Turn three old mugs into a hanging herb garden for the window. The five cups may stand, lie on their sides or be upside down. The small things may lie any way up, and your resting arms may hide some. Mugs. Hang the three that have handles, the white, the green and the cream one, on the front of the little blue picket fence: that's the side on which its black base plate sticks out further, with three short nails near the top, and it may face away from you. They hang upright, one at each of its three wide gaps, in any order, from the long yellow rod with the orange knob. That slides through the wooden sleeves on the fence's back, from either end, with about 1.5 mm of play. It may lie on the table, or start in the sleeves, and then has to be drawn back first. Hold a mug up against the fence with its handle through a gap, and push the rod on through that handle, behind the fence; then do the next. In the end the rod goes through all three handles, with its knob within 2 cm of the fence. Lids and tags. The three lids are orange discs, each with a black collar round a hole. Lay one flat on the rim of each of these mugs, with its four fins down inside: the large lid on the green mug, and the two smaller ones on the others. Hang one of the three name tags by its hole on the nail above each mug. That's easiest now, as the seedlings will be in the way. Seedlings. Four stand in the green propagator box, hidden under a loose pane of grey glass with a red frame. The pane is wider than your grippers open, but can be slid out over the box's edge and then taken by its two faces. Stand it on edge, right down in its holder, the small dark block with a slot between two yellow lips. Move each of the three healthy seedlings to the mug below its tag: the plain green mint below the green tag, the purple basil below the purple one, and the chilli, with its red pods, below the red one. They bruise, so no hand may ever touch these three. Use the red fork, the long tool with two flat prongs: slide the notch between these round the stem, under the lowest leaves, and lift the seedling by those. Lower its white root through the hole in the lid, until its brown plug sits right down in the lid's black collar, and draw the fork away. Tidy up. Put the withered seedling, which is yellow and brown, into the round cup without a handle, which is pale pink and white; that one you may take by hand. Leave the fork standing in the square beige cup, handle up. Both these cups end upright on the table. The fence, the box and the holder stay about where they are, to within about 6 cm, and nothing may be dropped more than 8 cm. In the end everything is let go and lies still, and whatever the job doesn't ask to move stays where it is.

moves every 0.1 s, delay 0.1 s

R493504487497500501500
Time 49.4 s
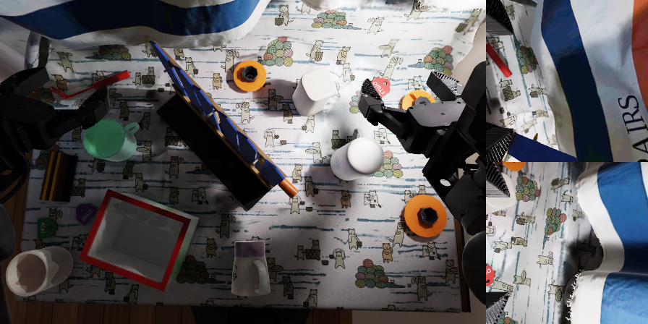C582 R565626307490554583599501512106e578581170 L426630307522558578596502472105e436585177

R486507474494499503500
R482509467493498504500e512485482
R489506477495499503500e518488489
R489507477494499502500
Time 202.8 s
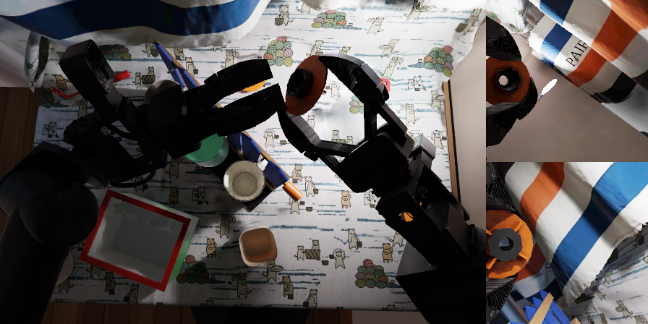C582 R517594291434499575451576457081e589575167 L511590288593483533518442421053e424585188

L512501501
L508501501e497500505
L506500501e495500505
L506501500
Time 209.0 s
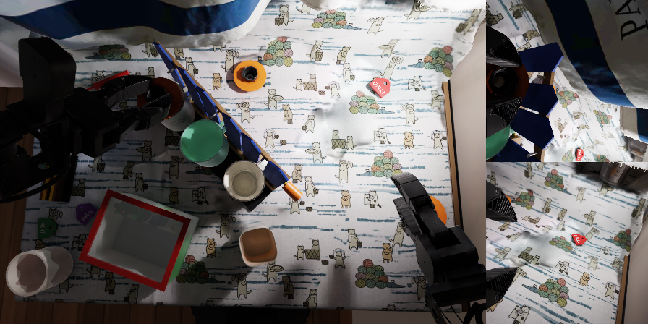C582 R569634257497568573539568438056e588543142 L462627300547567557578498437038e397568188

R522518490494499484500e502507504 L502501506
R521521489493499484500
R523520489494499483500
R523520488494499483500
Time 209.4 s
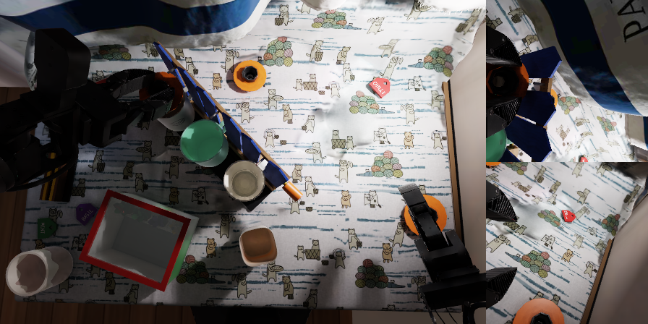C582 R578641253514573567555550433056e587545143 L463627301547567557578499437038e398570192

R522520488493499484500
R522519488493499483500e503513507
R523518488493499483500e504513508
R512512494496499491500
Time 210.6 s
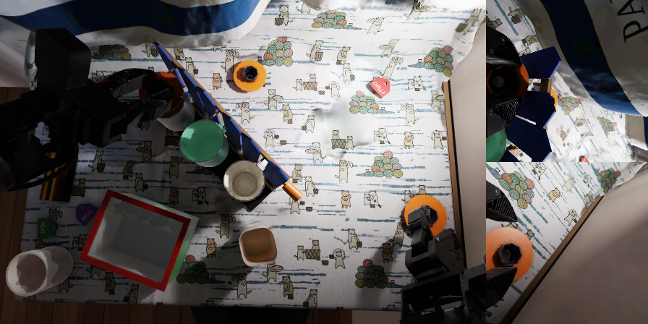C582 R596655243547570554570508429056e586555147 L463627301547567558578500437038e397570192

R506505497498500496500e507505506
R506504498498500496500e508505506
R505504500499499496500
R504504499
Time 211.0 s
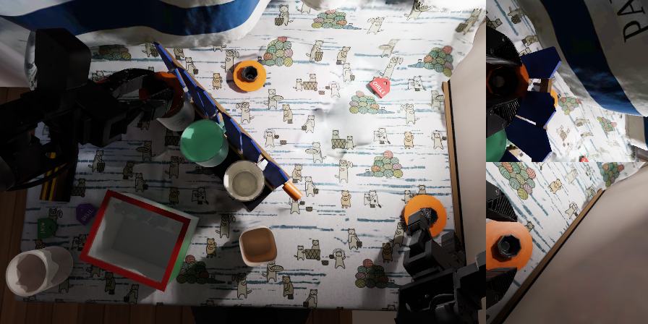C582 R598657242551569552570502429056e587557149 L463627301547567558578500437038e397570192

R502503500
hold
hold
hold
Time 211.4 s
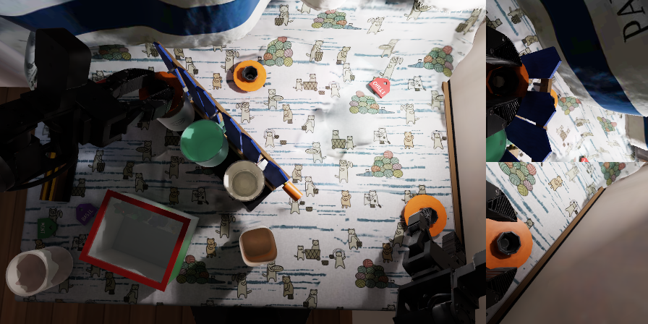C582 R599658241551568552570501429056e587557149 L463627301547567558578500437038e397570192

hold
L499506500
L499510500500500499490
L499511499
L500510498
L501506498
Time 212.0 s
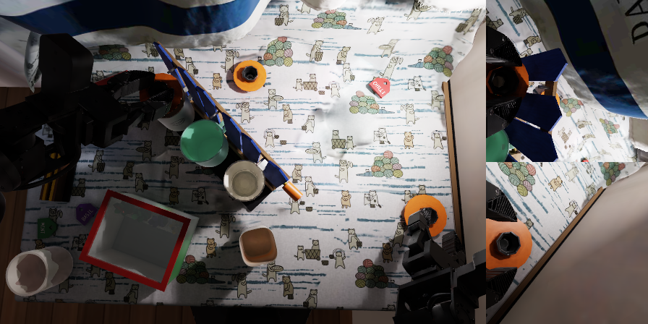C582 R599658241551568552570501429056e587557149 L462630302547567558578500437038e398570192

L502506498
L502507499
L502508499
L502506500
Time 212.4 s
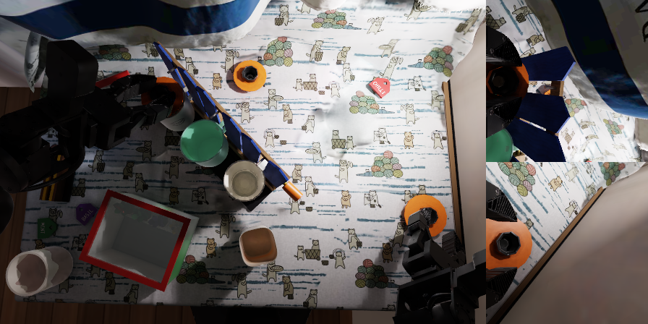C582 R599658241551568552570501429056e587557149 L462633301547567558578500437038e398570192

L502502500
hold
L501499500500500499514
L501499500500500499509
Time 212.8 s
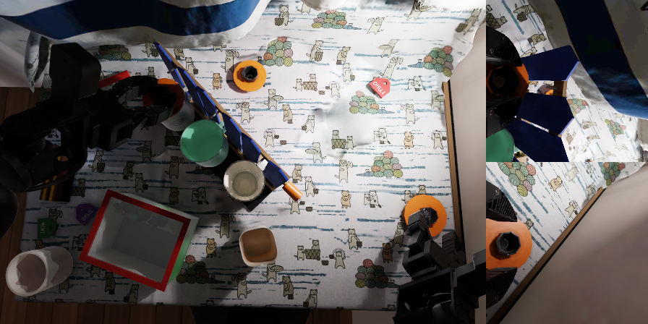C582 R599658241551568552570501429056e587557149 L462634301547567558578499437038e398570192

L501499500500500499507
hold
hold
hold
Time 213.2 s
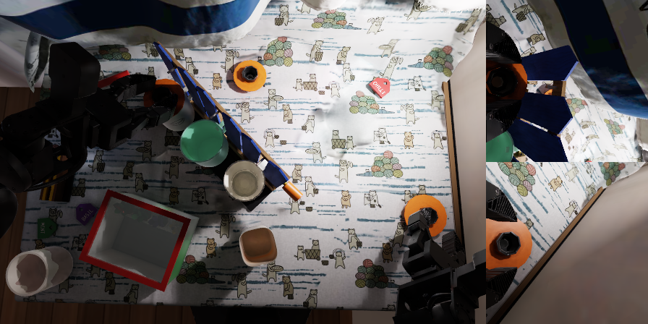C582 R599658241551568552570501429056e587558149 L462634302547567558578499437045e398570192

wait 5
R503506503
R505513506
R504509504
R505508504
R505509504
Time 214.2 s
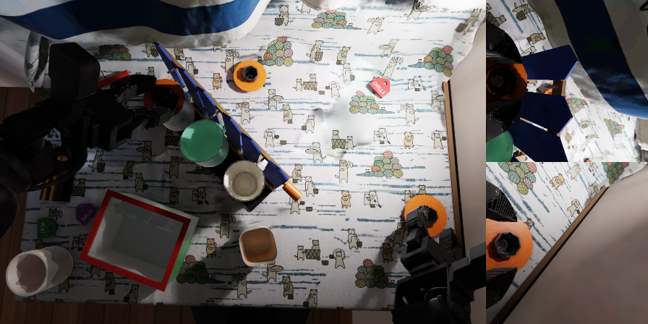C582 R600662243551569552571502429056e587560151 L462634301547567558578499437045e398570191

R506509505
R504505503e506506507
R503504503e507505507
R502505503
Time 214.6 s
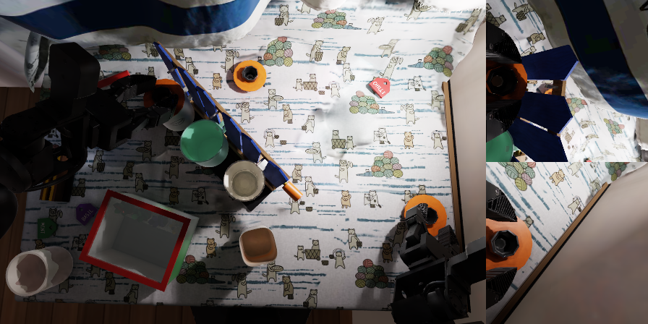C582 R601665244551568552570502429056e587563153 L462634301547567558578499437045e398570191

R503506503
R503506503499500499500
R503506504
R501504503
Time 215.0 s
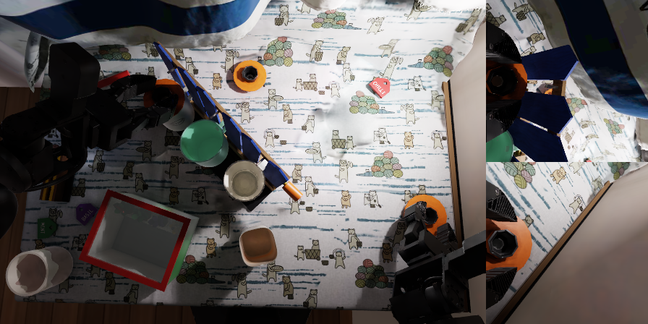C582 R602667246552568551570500429056e588564155 L462634301547567558578499437045e398570191

R501502501
hold
R500500499500500500460
R500500499500500500460
